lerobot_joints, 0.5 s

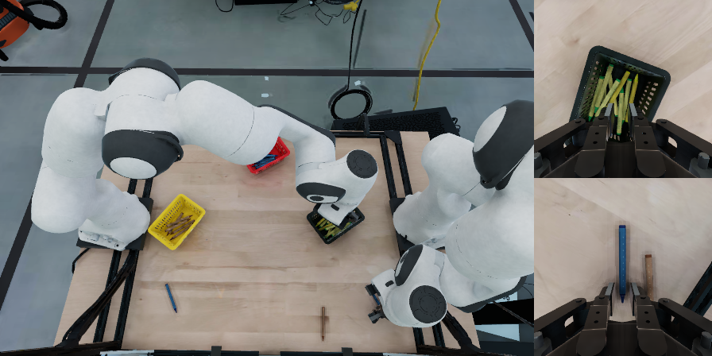R joints 45 13 11 -170 -4 179 80, -255 -330 22, 3 -6 -100, 46 -89 7, 18. L joints 7 36 -4 -102 3 137 80, 7 -192 102, 0 0 -100, 60 80 0, 17. Camera -312 4 1016, 44 1 -90, 1 -100 -1
{"right_j1.pos": 45.3, "right_j2.pos": 13.1, "right_j3.pos": 10.5, "right_j4.pos": -169.7, "right_j5.pos": -4.1, "right_j6.pos": 179.1, "right_j7.pos": 79.8, "right_grip.pos": 22, "left_j1.pos": 6.5, "left_j2.pos": 35.6, "left_j3.pos": -3.8, "left_j4.pos": -102.1, "left_j5.pos": 3.4, "left_j6.pos": 137.3, "left_j7.pos": 80.0, "left_grip.pos": 20}

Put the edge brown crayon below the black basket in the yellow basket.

{"right_j1.pos": 45.3, "right_j2.pos": 13.1, "right_j3.pos": 10.5, "right_j4.pos": -169.7, "right_j5.pos": -4.1, "right_j6.pos": 179.1, "right_j7.pos": 79.8, "right_grip.pos": 21, "left_j1.pos": 1.6, "left_j2.pos": 33.8, "left_j3.pos": -3.9, "left_j4.pos": -103.9, "left_j5.pos": 2.8, "left_j6.pos": 130.2, "left_j7.pos": 70.1, "left_grip.pos": 33}
